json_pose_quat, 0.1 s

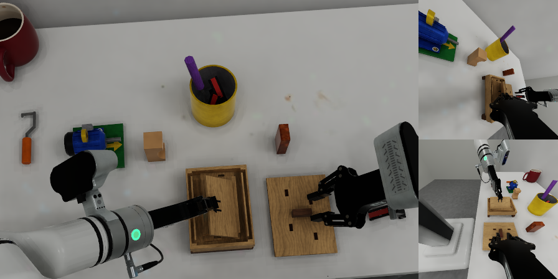R 294 -149 47, 2 64 -77, 100 -3 0, 26. L 307 16 66, 32 -70 -64, -1 -68 73, 4. Camera 101 35 795, 39 -4 -92, -9 -100 0
{"right": {"position": [0.294, -0.149, 0.047], "rotation": [0.237, -0.676, -0.654, -0.244], "gripper": 0.026}, "left": {"position": [0.307, 0.016, 0.066], "rotation": [0.397, 0.904, 0.059, 0.150], "gripper": 0.004}}

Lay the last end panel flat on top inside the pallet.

{"left": {"position": [0.312, 0.017, 0.066], "rotation": [0.393, 0.905, 0.055, 0.154], "gripper": 0.018}}
